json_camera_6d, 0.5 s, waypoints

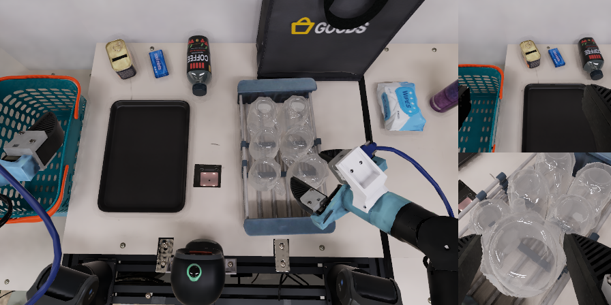R 164 36 538, -46 -33 82, 76 -62 18, 68. L -300 -41 373, 2 -65 76, 100 1 -2, 93. Camera 832, -1 -28 -96
{"right": {"position": [0.164, 0.036, 0.538], "rotation": [-0.450, -0.712, -0.539, 0.764, -0.619, 0.180], "gripper": 0.068}, "left": {"position": [-0.300, -0.041, 0.373], "rotation": [-0.006, -0.764, -0.645, 1.000, 0.007, -0.017], "gripper": 0.093}}

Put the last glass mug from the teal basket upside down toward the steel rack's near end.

{"right": {"position": [0.164, 0.048, 0.600], "rotation": [-0.435, -0.707, -0.558, 0.767, -0.616, 0.182], "gripper": 0.027}, "left": {"position": [-0.301, -0.041, 0.373], "rotation": [-0.005, -0.764, -0.645, 1.000, 0.007, -0.016], "gripper": 0.093}}
